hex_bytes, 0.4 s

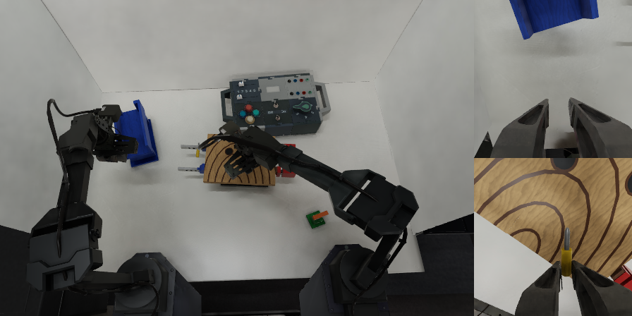R 33 849 326, 1 100 1, 78 -1 63, 9. L -344 801 336, 0 100 0, 100 0 -4, 18. Camera 1017, -1 92 39, 100 1 0

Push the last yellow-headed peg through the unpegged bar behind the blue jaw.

8F65D380D7F580EA89FFF800800800800800800BAB
